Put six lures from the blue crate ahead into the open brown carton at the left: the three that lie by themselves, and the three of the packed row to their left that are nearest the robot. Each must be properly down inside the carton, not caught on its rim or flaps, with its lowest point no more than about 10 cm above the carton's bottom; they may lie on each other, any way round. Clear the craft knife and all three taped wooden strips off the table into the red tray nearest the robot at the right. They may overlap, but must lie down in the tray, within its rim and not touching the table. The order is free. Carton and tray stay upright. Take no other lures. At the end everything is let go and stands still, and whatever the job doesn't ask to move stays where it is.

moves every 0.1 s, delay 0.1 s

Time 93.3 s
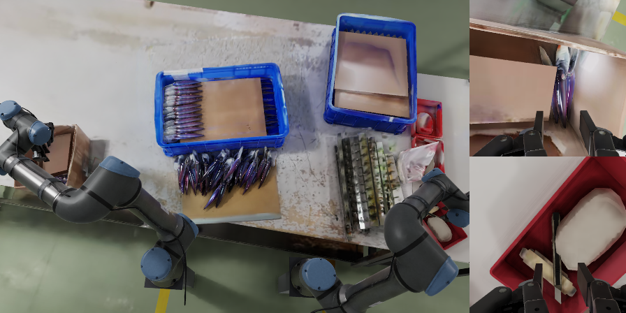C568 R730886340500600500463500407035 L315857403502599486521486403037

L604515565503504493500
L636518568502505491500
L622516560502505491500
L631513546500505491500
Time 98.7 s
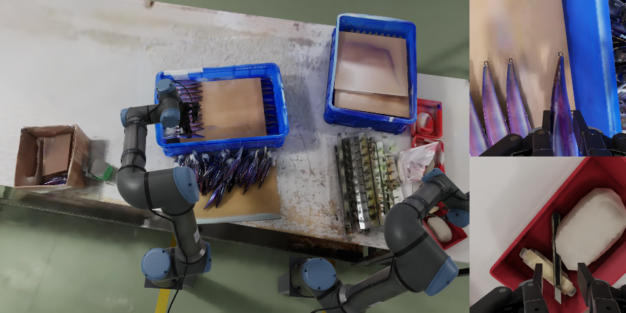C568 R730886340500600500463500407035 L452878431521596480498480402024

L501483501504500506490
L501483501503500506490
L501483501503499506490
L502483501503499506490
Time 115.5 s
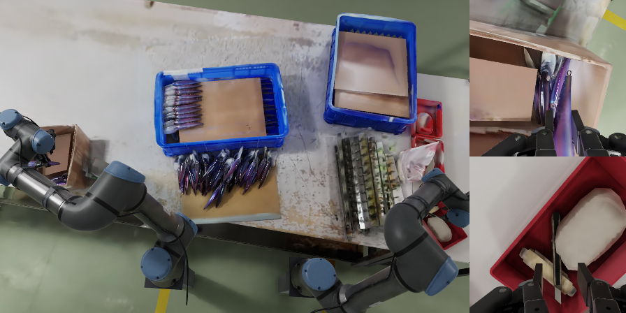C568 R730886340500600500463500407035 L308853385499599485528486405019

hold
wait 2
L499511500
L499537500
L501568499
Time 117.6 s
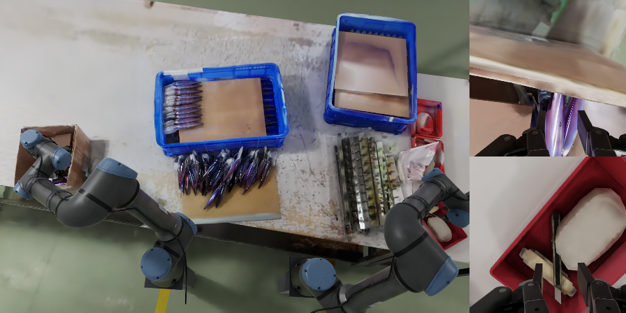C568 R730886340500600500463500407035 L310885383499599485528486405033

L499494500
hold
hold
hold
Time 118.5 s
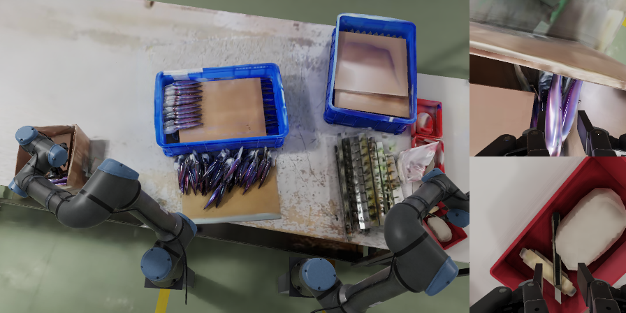C568 R730886340500600500463500407035 L309877383499599485528486405033

L496425503
L499445501
L500474500
L500494500
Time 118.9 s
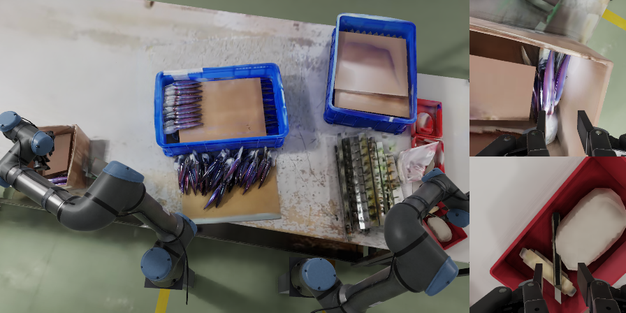C568 R730886340500600500463500407035 L307854384499599486528486405033

hold
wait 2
L507502509
L527507532503501500500
L558514564506502499500
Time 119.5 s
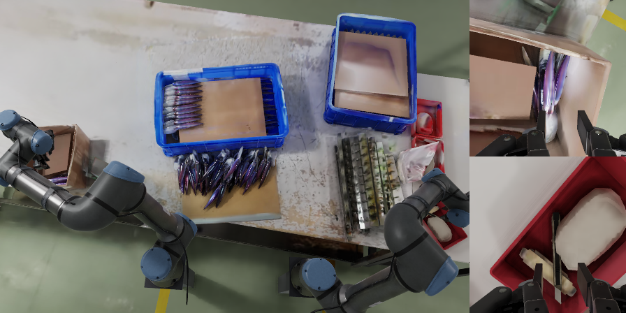C568 R730886340500600500463500407035 L309853386499599486528487405033

L594521591509503497500
L627523604510504495500
L591516568507503496500
L608517564507503494500
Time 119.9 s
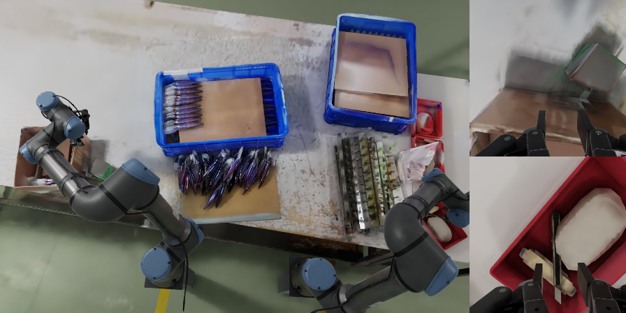C568 R730886340500600500463500407035 L342860417502600496524496403033

L635518564508503492500
L623516556506503493500
L625514540505503492500
L640514530504504490500
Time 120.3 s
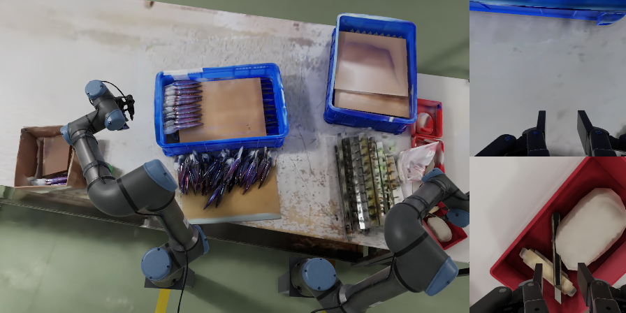C568 R730886340500600500463500407035 L383866439510599505521502402033

L625513524503504491500
L612510510502503492500
L608509501501503492500
L626510497501504490500
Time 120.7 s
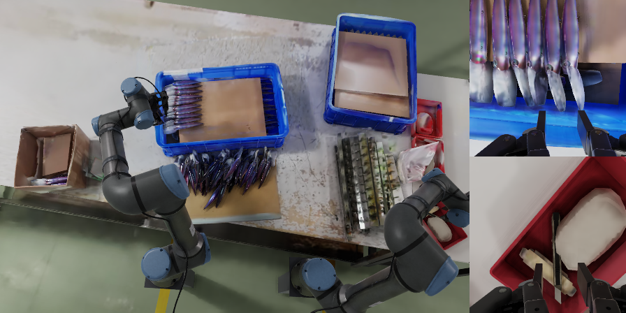C568 R730886340500600500463500407035 L435871447523597508516504401033

L577505494500503493500
L534503496499501497500
L508501498
hold
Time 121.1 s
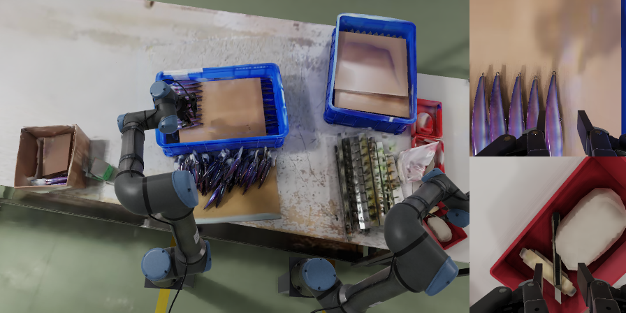C568 R730886340500600500463500407035 L454872446529596507514503401033

hold
hold
L504505500500500500507
L508509500500500500507
L511513501500500500506
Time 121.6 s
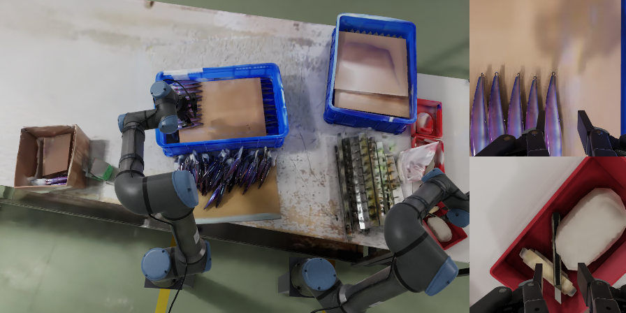C568 R730886340500600500463500407035 L455873446529596507514503401039

L511513501
L511513501
L511513500
L511514500
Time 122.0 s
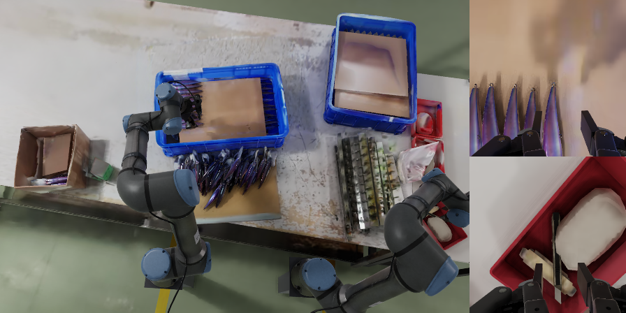C568 R730886340500600500463500407035 L459877446529596507514503401039

L511514500
L511513501
L511513501
L508513501
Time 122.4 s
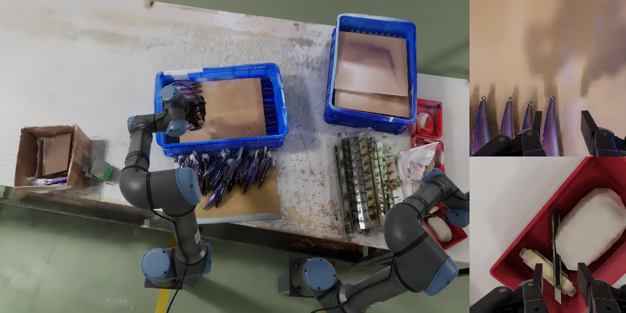C568 R730886340500600500463500407035 L462881446529596507514503401039

L506514500
L504514499
L504515499
L499510498
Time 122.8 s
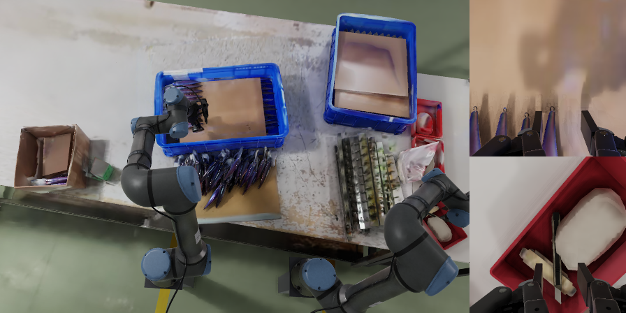C568 R730886340500600500463500407035 L465885447529596507514503401039

L495505497
L491501496
L491499497
L489499497500502500500
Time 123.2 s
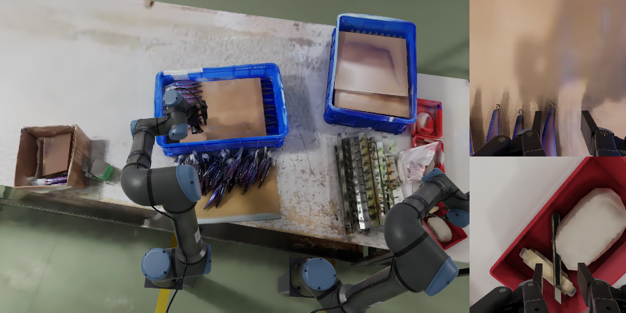C568 R730886340500600500463500407035 L463888446529596507514503401039

L488499497500504500500
L487500498500505500500
L487499498500505500500
L487499499501505500500
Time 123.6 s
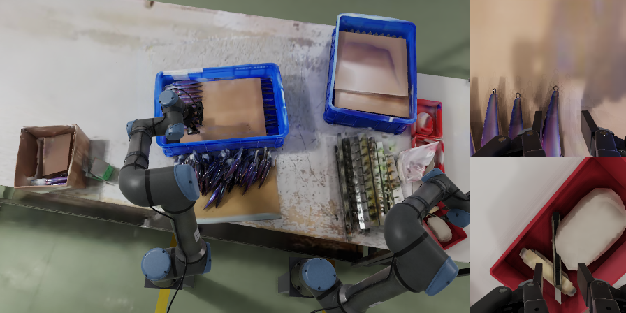C568 R730886340500600500463500407035 L458888444529596505509503400039

L487499498501505500500
L491499499501503500500
L494499499
L498499500500500500461
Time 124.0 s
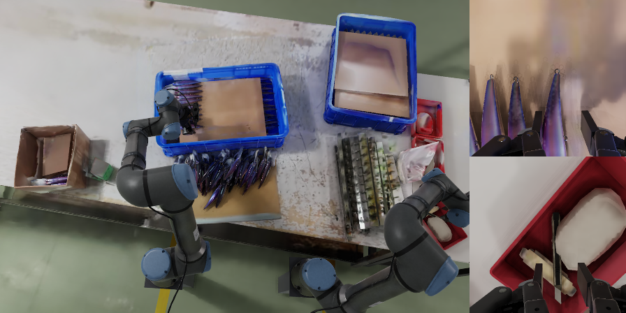C568 R730886340500600500463500407035 L455888444529596505505504400039

L500499500500500500461
L501499500500500500463
L501499500500500500479
L500499501500500500479
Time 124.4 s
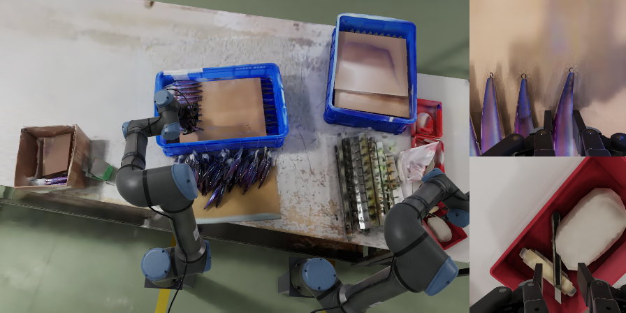C568 R730886340500600500463500407035 L454888444529596505505503400021

L500499501500500500479
L500496501
L501493500
L501487500500500502490
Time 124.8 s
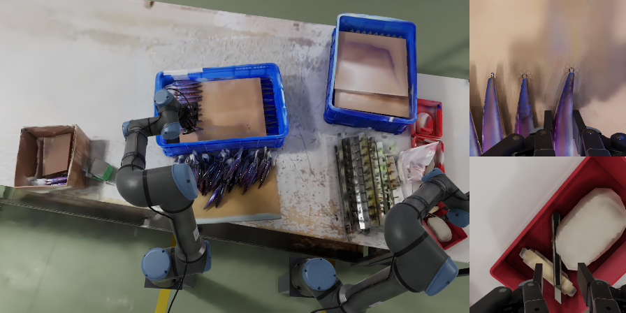C568 R730886340500600500463500407035 L454887444529596505505503400021

L501485500500500504490
L501484500500500506490
L501485500500500506490
L501484500500500506490
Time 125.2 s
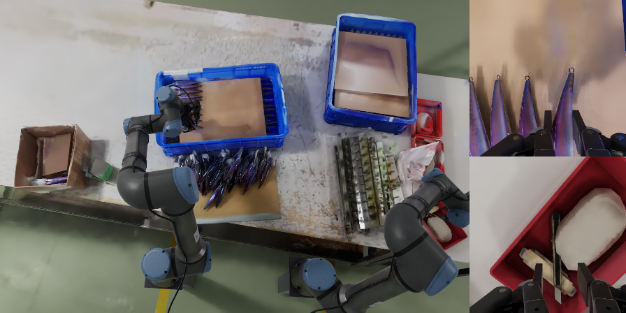C568 R730886340500600500463500407035 L455881444523597504504503400021

L501484501500500506490
L501484501500500506490
L502485500500500506490
L501485500500500506490
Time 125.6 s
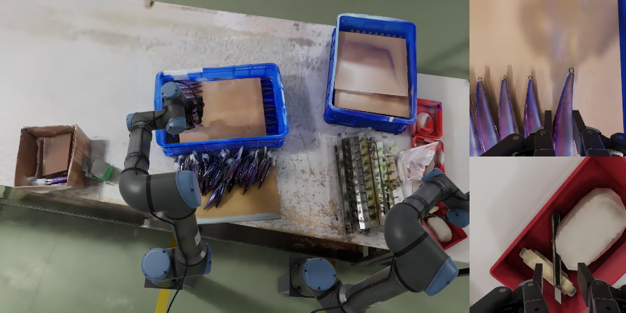C568 R730886340500600500463500407035 L455876444517599504504503400021

L502484500500500506490
L501484501500500506490
L502484500500500506490
L501490500500500504490
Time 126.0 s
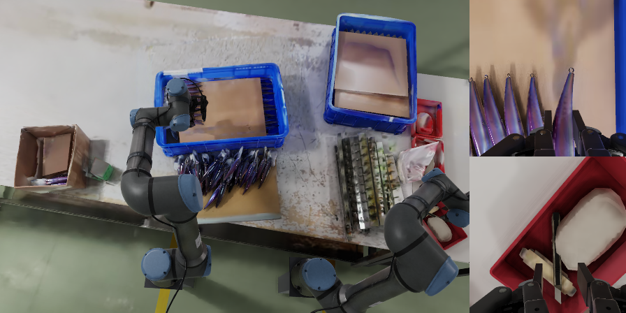C568 R730886340500600500463500407035 L456871444509600504504503400021

L500495500
hold
hold
L491499502
L467497505500499501490
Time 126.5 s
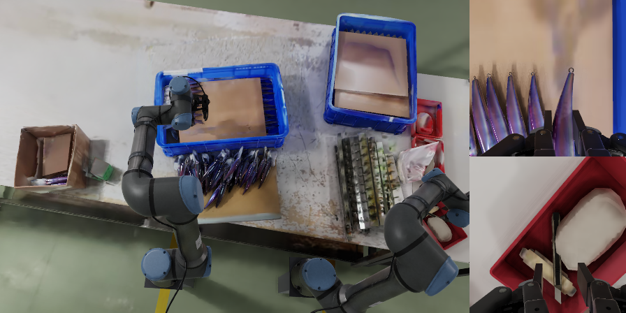C568 R730886340500600500463500407035 L456869444506600504504504400021

L431495508499497503490
L395492506498496505490
L366489500497495505490
L345488486496494506490
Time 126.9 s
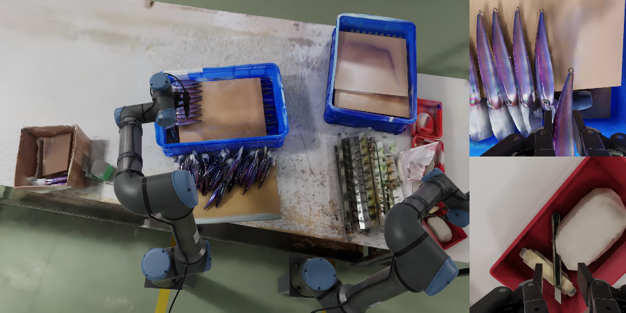C568 R730886340500600500463500407035 L422866445501600502508502400021

L396492487497496504490
L390492475496496504490
L374489459495496503490
L388491462496495503490
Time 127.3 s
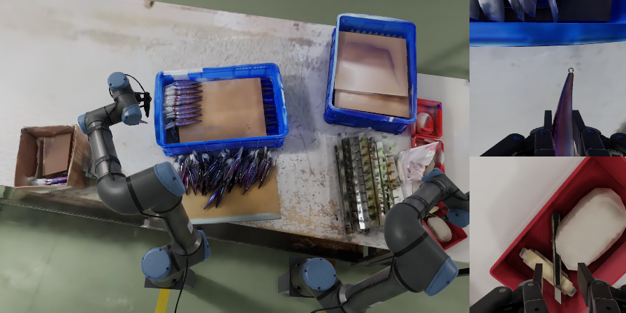C568 R730886340500600500463500407035 L384863438497600498513498401021

L395490451495496502490
L390488437494495502490
L402489443495496501490
L417492440495496501490
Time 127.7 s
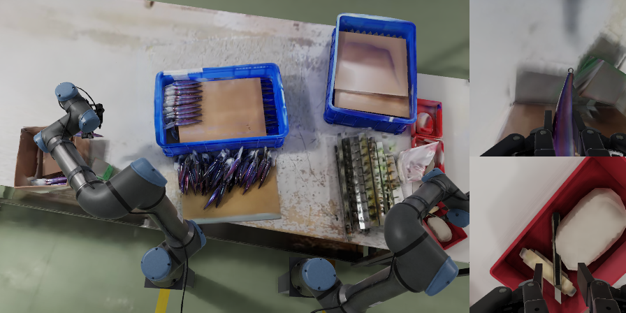C568 R730886340500600500463500407035 L341858418494599491519492402021

L421491433494497500490
L405488413493495500490
L433491431495497499490
L460495455497498499490
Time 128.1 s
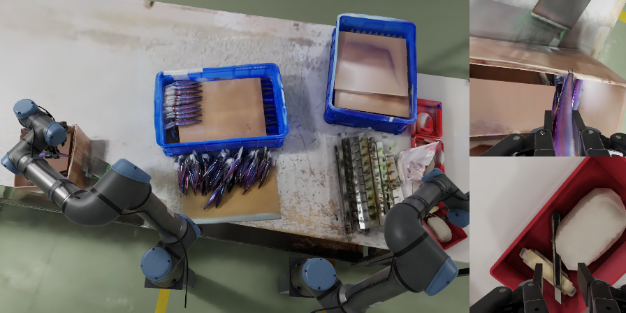C568 R730886340500600500463500407035 L313854392494599484524485404021

L483498480
L496501495
hold
hold
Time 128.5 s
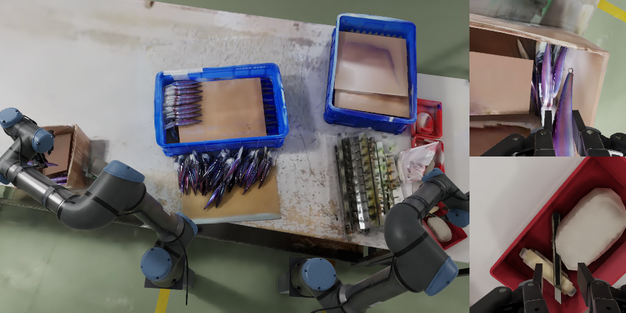C568 R730886340500600500463500407035 L306853384495598482524483404021

hold
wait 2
L500509500
L501533500
L504562499
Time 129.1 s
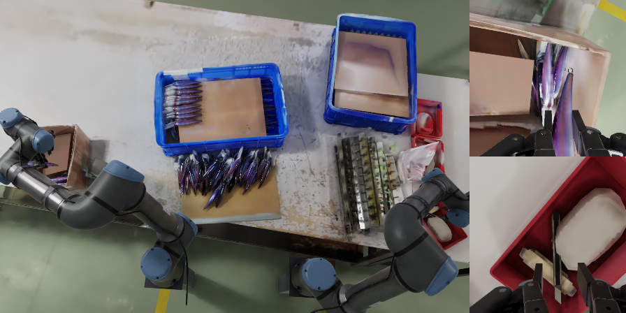C568 R730886340500600500463500407035 L305855384495598482524484404021

L509579496
L512574494
L511553494
L506525497
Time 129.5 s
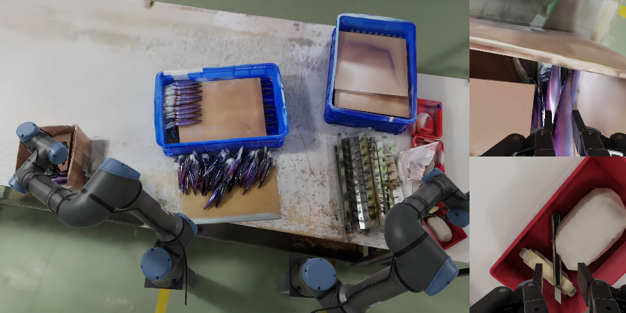C568 R730886340500600500463500407035 L308880383495598482524484404021

L502507499
hold
hold
hold
L501500500500500500514
